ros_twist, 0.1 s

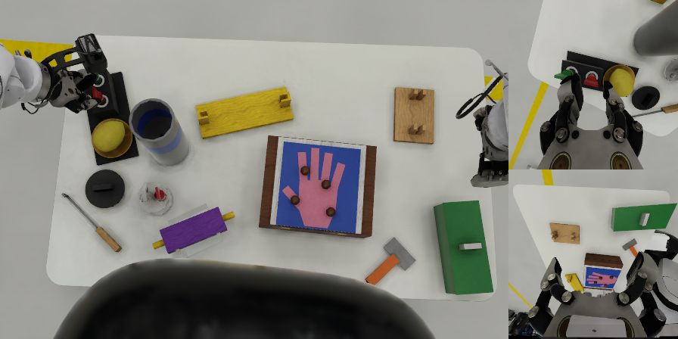R 415 -400 242, 2 -14 -99, -99 -10 0, 123. L 511 366 110, 23 -37 -90, -85 -53 0, 37. Camera 170 -9 1092, 20 2 -98, 8 -100 0

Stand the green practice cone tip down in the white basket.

right_twist: {linear: {x: 0.000, y: 0.000, z: 0.000}, angular: {x: 0.00, y: 0.00, z: 0.00}}
right_gripper: {position: 0.123}
left_twist: {linear: {x: 0.047, y: 0.012, z: 0.071}, angular: {x: -0.06, y: -0.11, z: 0.65}}
left_gripper: {position: 0.037}
